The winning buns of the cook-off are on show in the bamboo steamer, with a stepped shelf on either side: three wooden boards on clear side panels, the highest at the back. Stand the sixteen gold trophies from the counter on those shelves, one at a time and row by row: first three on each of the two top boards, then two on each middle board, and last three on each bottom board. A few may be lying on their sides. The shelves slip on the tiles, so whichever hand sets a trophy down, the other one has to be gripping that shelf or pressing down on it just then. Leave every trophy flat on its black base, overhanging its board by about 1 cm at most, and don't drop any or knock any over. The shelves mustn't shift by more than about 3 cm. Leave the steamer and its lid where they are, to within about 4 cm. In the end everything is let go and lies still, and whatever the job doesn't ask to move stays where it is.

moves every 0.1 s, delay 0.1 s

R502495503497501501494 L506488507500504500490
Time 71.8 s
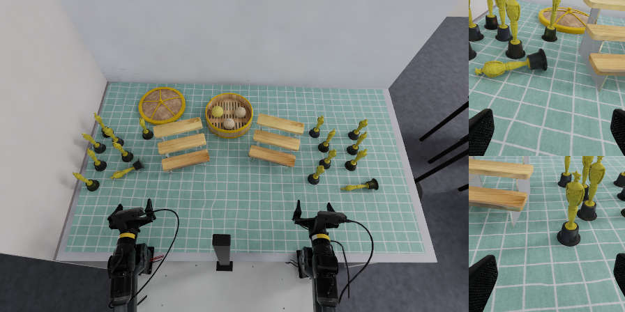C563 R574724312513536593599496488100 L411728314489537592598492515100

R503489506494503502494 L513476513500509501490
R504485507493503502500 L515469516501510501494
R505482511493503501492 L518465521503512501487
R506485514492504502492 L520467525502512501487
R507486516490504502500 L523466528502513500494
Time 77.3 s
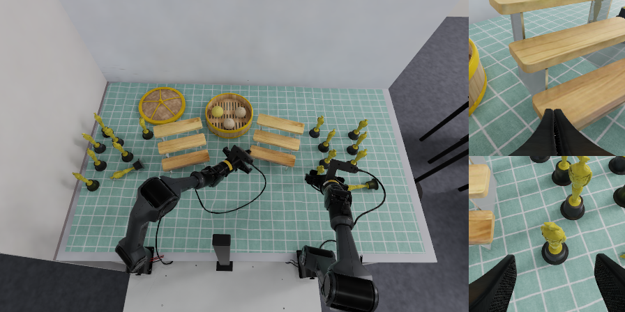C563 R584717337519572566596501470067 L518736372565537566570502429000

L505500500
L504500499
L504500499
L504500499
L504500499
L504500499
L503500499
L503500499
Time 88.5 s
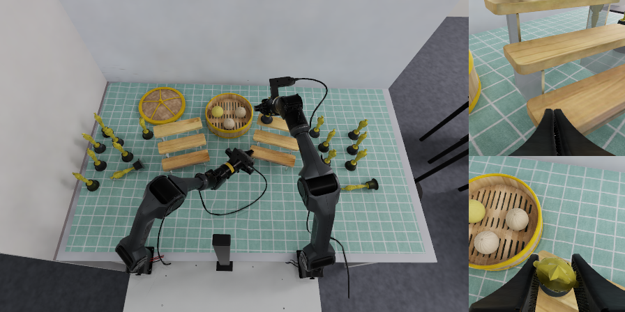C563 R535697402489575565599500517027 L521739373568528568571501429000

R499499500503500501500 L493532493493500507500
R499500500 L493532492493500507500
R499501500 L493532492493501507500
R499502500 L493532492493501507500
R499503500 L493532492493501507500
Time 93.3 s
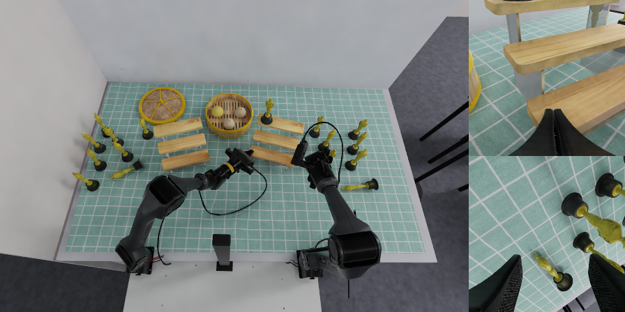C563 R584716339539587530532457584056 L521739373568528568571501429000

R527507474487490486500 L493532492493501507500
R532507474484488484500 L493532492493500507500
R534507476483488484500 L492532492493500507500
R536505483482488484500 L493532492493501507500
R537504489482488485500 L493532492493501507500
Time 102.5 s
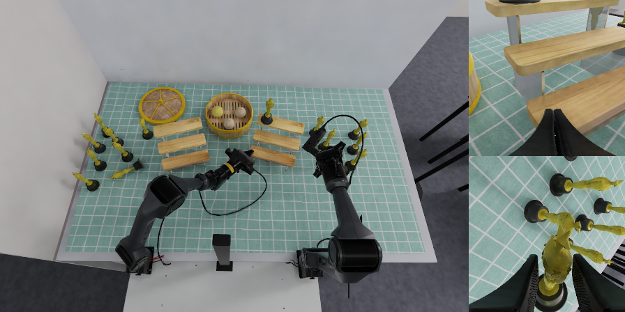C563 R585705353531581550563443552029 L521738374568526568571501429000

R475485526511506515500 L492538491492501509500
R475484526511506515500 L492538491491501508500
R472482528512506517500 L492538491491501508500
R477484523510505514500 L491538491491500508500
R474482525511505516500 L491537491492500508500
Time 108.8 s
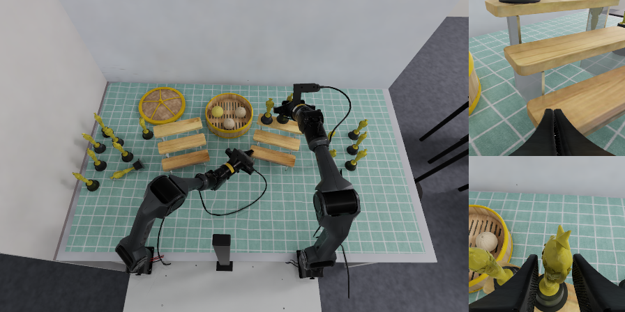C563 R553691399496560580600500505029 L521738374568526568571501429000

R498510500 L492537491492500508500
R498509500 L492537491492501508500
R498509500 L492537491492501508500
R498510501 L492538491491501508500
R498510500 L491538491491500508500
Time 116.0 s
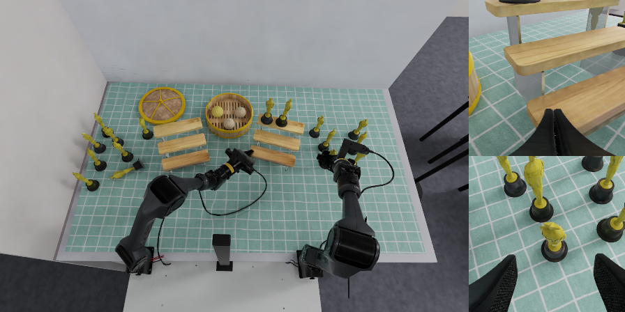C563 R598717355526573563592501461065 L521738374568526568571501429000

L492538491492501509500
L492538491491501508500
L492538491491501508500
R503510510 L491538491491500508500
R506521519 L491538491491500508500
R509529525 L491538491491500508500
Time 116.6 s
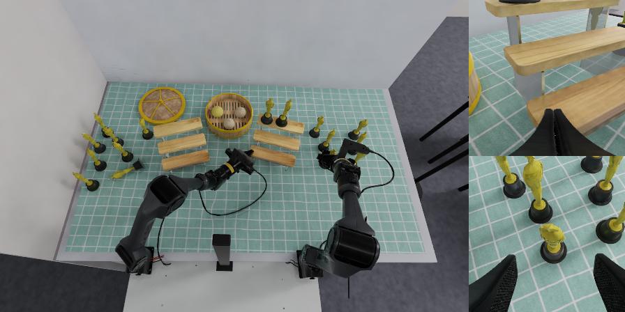C563 R599719356527573563592501461065 L521738374568526568571501429000

R509531528 L492538491492501509500
R509527527500500500494 L492538491492501509500
R509524525500500500494 L492538491491501509500
R506515517500500500488 L491538491491500509500
R503508510500500500488 L491537491492500508500
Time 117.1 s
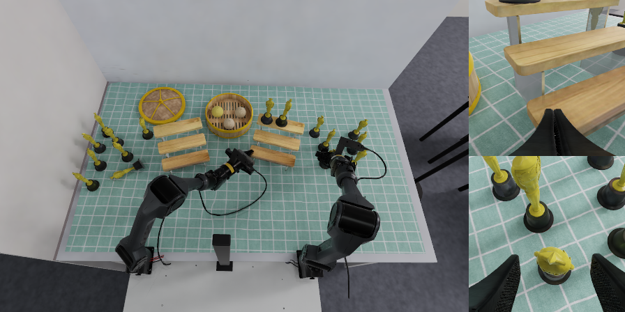C563 R603731365526574562592500460055 L521738374568526568571501429000

R502503506501500500488 L492536491492501508500
R501502505500500500488 L492537491492501508500
R501502504500500500488 L491538491491501509500
R501502503500500500488 L491538491491500509500
R501502503500500500488 L491538491491500508500
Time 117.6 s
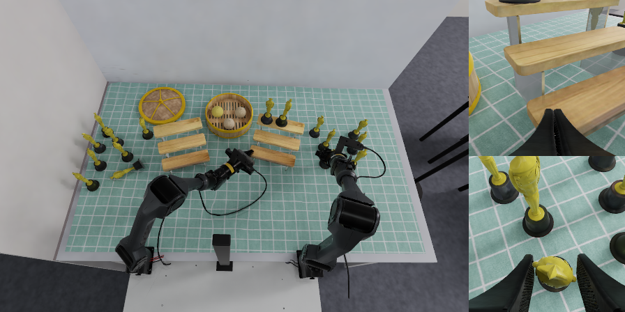C563 R603731366527573563592500461030 L521738374568526568571501429000

R500502503500500500488 L492536491492500508500
R500503503499500500488 L492537491492501508500
R501503503499500500494 L492537491492501509500
R499484504499500500494 L492537491492501508500
R497465504499499500494 L491538491491500508500
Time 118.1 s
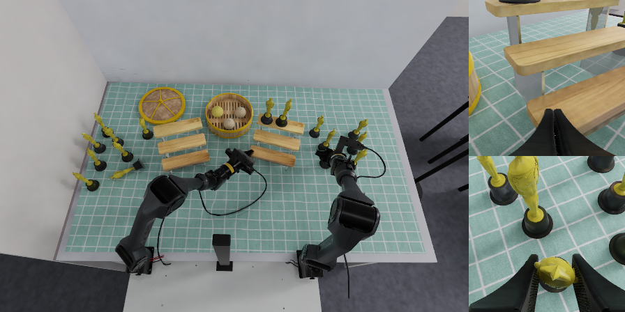C563 R604730366527573563592500460028 L521738374568526568571501429000

R488450511499497500504 L491537491491500508500
R478442517500494501500 L491538491491500509500
R467443522499491501500 L492538491492501509500
R459446523498489501500 L492537491492501508500
R453449520498488501500 L492536491492501508500
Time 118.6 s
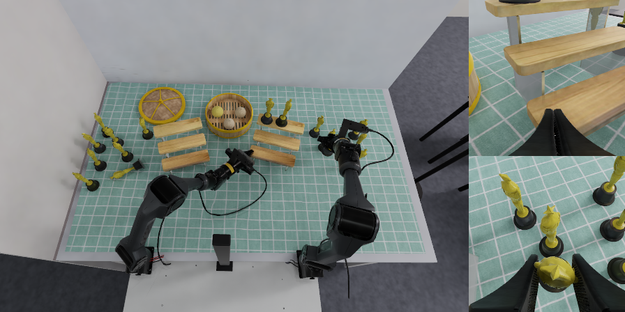C563 R597708375523572565594499467028 L521738374568526568571501429000

R450452517498488502500 L491537491492500508500
R445459513498487502500 L491538491491500508500
R440466510497485502500 L492538491491501509500
R444482512496486501500 L492538491492501509500
R454495513496489501500 L492538491492501508500
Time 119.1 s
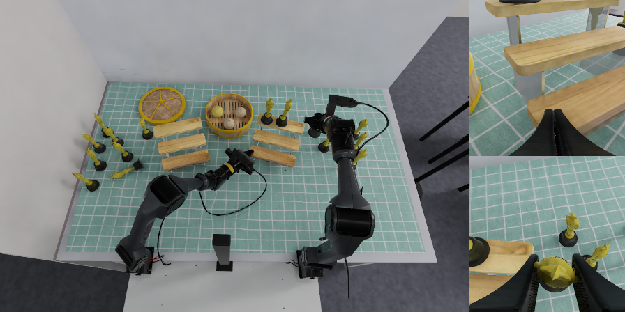C563 R577688382511571569599500484028 L521738374568526568571501429000

R463503514497491501500 L492536491492500508500
R473505511497494501500 L491537491491500508500
R483507512498496501500 L491538491491500509500
R490508512498498501500 L492538491492501509500
R493509512 L492537491492501508500
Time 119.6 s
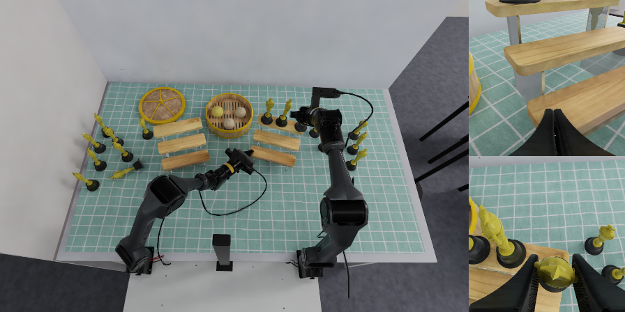C563 R568690388506573568600500492028 L521738374568526568571501429000

R494507511 L492537491492501508500
R494506509 L491537491492500508500
R494505509 L491538491491500508500
R494505509 L491538491491500509500
R494505510 L492538491492501509500
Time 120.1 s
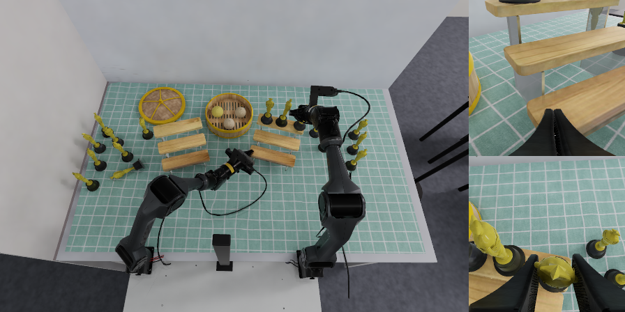C563 R568692391506573568600500492028 L521738374568526568571501429000

R494503507 L492538491492501509500
R494502505 L492537491492501508500
R494500503 L492537491492500508500
R494500503 L491537491492500508500
R494500503 L492538491491501509500
R494500503 L492538491491501508500
R494500503 L492538491491501509500
R494500503 L492537491492500508500
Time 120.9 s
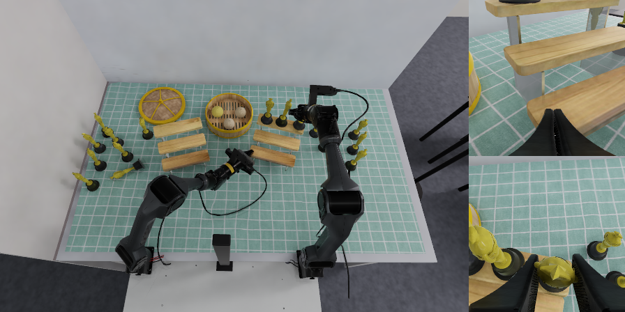C563 R568693393506574567600499492028 L521738374568526568571501429000

R495500502 L492537491492500508500
R497500501 L492536491492501508500
R498500500 L492538491491501508500
R498500500 L492538491491501508500
L491538491491500508500
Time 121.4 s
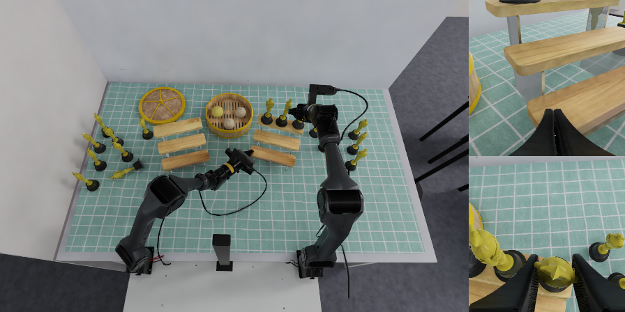C563 R568693393505574568600500492028 L521738374568526568571501429000

L491538491491500508500
L491538491491500508500
R500503500 L492538491491501509500
R500506499 L492538491492501509500
R500507499 L492538491492501508500
R499509498 L492536491492500508500
R499509498 L491537491491500508500
R500507498 L491538491491501509500
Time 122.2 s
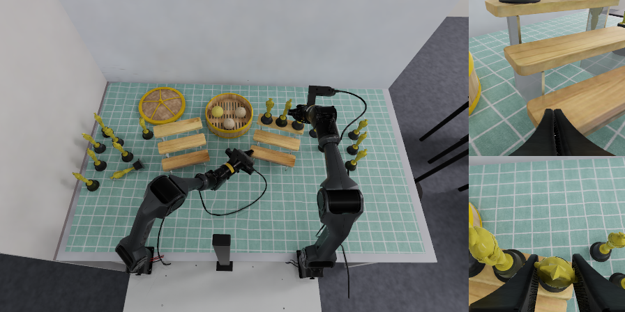C563 R567696393505574567600500492028 L521738374568526568571501429000

R500505498 L492538491492501509500
R500505497 L492537491492501508500
R500500500 L491536491492500508500
L491537491491500508500
L491538491491500509500
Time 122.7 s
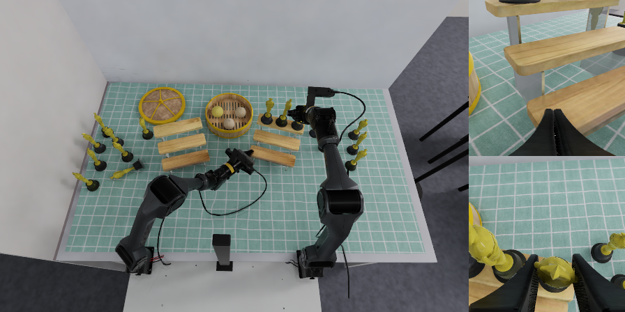C563 R567695394505573569600500492028 L521738374568526568571501429000

R500502498 L492538491492501509500
R500502497 L492537491492501508500
R500502498 L492536491492501508500
R500502498 L492537491492500508500
R500502498 L491538491491500509500
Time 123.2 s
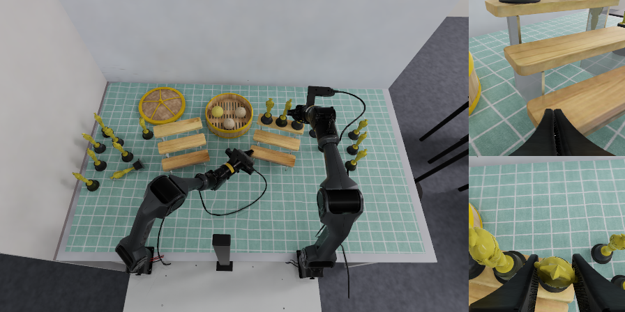C563 R567695394505573568600500493028 L521738374568526568571501429000

R500502498500500500517 L492538491492501509500
R500502498500500500517 L492538491491501508500
R500502498500500500510 L492537491492500508500
R500501499 L491537491492500508500
L492537491492501509500
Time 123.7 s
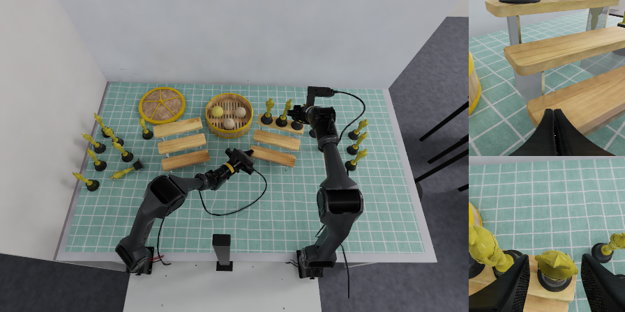C563 R567696394505573568600500493044 L521738374568526568571501429000

L492538491491501508500
R500494490 L492538491491501508500
R500489481 L492537491492500508500
R499484474 L491538491491500508500
R498482470 L491538491491500509500
R490491472500497500500 L491523490492501509500
R483500476501495500500 L490508489492501509500
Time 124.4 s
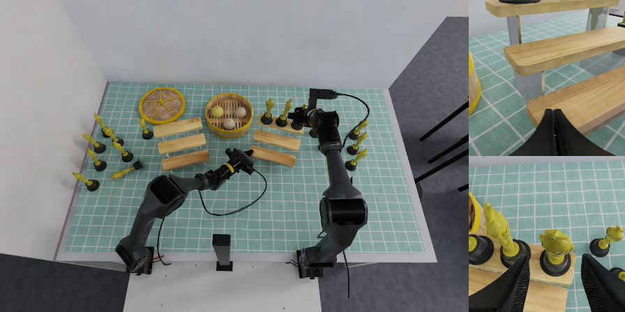C563 R565690385504572570600500494044 L521739373568527568571501429000

R482505481501495500500 L490500489492501508500
R479508488503494500494 L488487493492499506514
R477509493504493500494 L487473498493498503506
R474510495505493500490 L486461502494497500500
R482507496503495500493 L489468503496497499500
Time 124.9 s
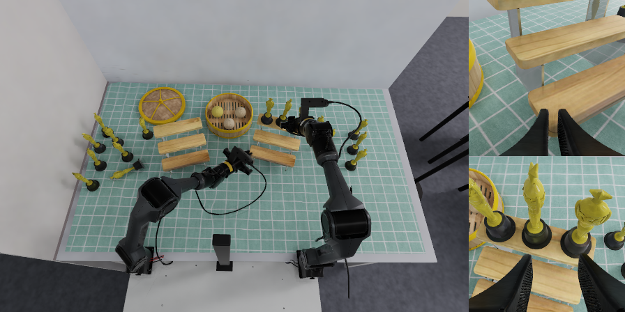C563 R556694381498570571600501503035 L518734371565538565571499430003

R480507494504494500488 L484473515493493497506
R476510492505493501490 L479477524490490497507
R477509492505493501495 L478480525489489496505
R473511492505492501491 L475479527488488495508
R470512490506491501494 L472479529487486494507
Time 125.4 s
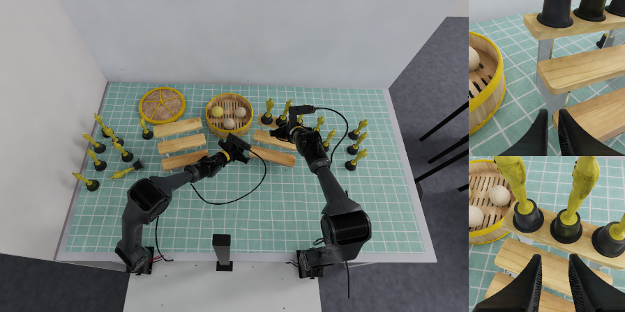C563 R545700378490566574599501513017 L511725380558545568579487440013

R476509492505493501500 L475482523489488495500
R474510491505493501493 L472481523489488495507
R471511491506492501494 L469479523488486494507
R476509492505493501500 L473481519489488495500
R474510492505492501500 L469479518489486494507
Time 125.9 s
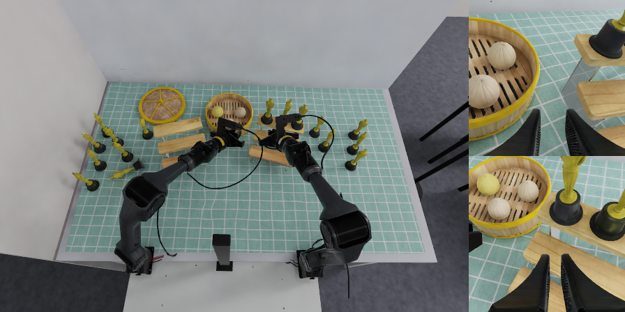C563 R534705375481562576597502523009 L503720389550552569586475456021

R471511491506491501500 L466478518489486495507
R476510493505493501500 L470480515491487495500
R473512492504493501496 L466478514491487495507
R470514492504492502500 L463476514490485495507
R475514493503493501500 L468479510492488496500
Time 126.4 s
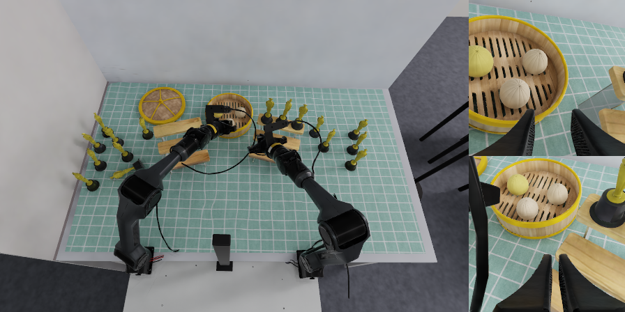C563 R522709372470556578594502534002 L491713396540560569591464479033

R474515492504492501496 L464476509491486495507
R471516491504492501500 L461476508491485495507
R475514493504493501500 L466479506492486495500
R474514492504493501500 L464478504492486495507
R475513492504493501500 L465479503492486496507
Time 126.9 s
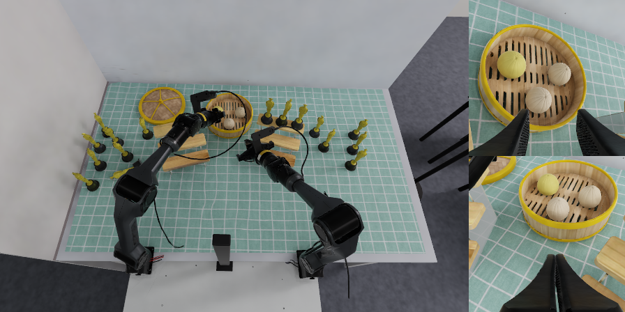C563 R512713369462551577590502543000 L480707400533566568590457498043

R477514491503494501504 L466480501493487496500
R484511493502496500500 L473484500495490497500
R487509494502496500500 L475487499496491498505
R489508494501497501500 L478488499497492498505
R489509494501497501500 L478488498497492498500
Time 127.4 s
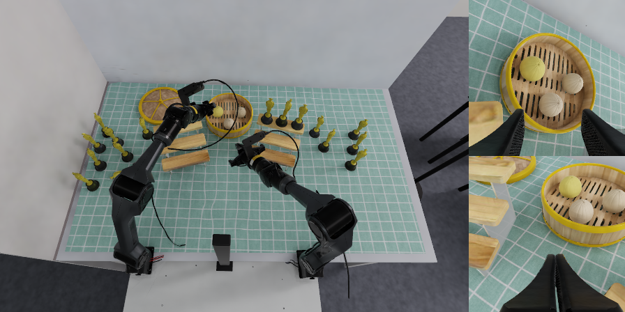C563 R504716367456547576587502549000 L472703400527570566587453514050

R490509494501497500500 L480488498498493498500
R492508495501497500500 L481489498498494499500
R493507495501497499500 L483489498498494499500
R494507495501497499500 L483489498498494499500
R493507495501497500500 L483489498499494499500
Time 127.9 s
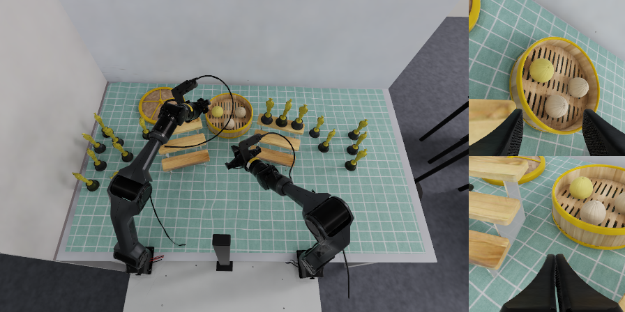C563 R500718366453546576586502552000 L468702400524572564585452522050

R494507496 L485491499499495499500
R497506497 L488491499500496500500
R499505498 L490492499
R500504498 L491493499
R500504498 L492493499
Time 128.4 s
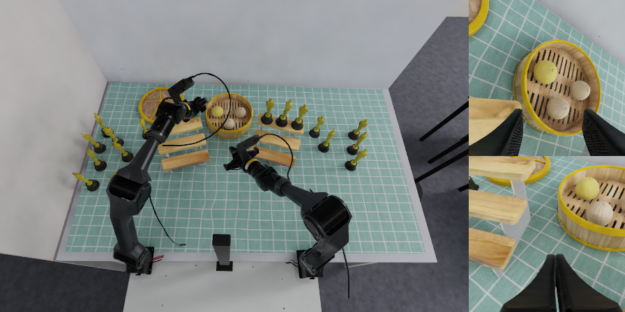C563 R499719365452545575585502553000 L466701400523573564584451525050

R500504498 L492493499
R501504498 L492493499
R501504499 L492493499
R501504499 L492494499
R501504499 L493494499
R501504499 L495496499
R501504498 L496497499
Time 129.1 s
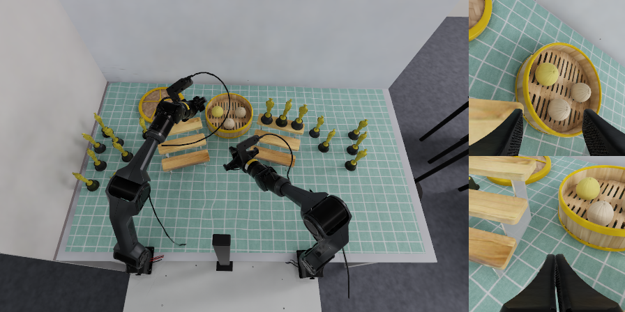C563 R499719365452545575585502553000 L465700400522573565584452526050

R501504498 L497498500
R501504499 L497498500
R501504499 L497499499
R501504499 L497499500
R501504499 L497499500
R501504499 L497499500
R501504499 L497499500
R501504499 L497499500
R501503498 L497499500
R500503498 L498499499
R500503499
R501502499
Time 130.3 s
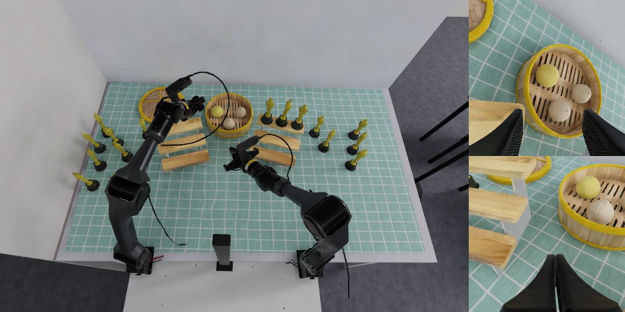C563 R499719365452545575585502553000 L464699400522573565584452526050

R501502499
R501502499
R500502499
R501502499
R501502499
R488508492502496500500 L485499497496494498505
R476513485503493501500 L470496495493487495505
R478512486503493501500 L472495496494488495500
R476512486503493502500 L469493495494486494500
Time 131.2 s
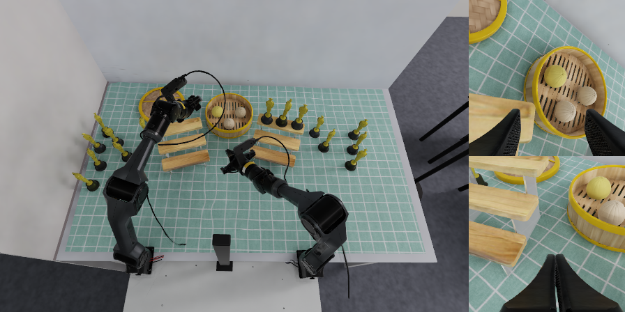C563 R493722361447543573581502558000 L457699399517576563579451537054

R472513485504492502500 L466493493493484494500
R480511489503494502500 L476494494494488495500
R478512494502495501500 L472497492494486494505
R476514500502496501500 L467500490494483494505
R475515508502497501500 L462504486492480493500
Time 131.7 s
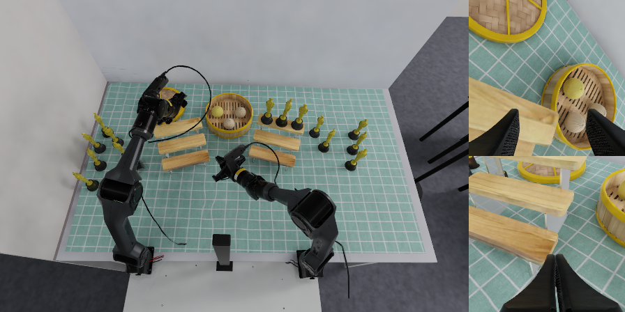C563 R484727359441540570577502564000 L445697396511580558566450556058

R475513513502498501500 L459509484491478492500
R484507511 L472508489493485495500
R487506512 L474511488494485495500
R486508514 L471513485493483495500
R489506511 L478511487495487496500
